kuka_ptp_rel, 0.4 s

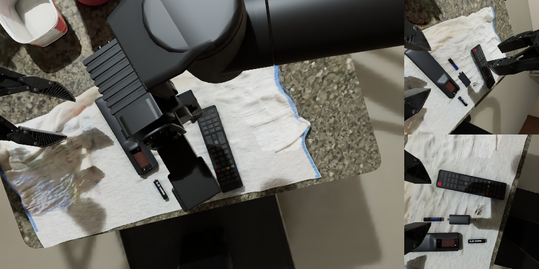R joints -86 -35 101 -117 9 -24 82, 254 -41 135, -15 -5 -99, -30 95 0, 60. L joints -65 64 -89 -103 30 -7 -65, 311 125 124, -35 -68 -64, -89 46 0, 59. Camera 254 -94 717, -4 1 -100, -23 -97 0

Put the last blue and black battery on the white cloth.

END
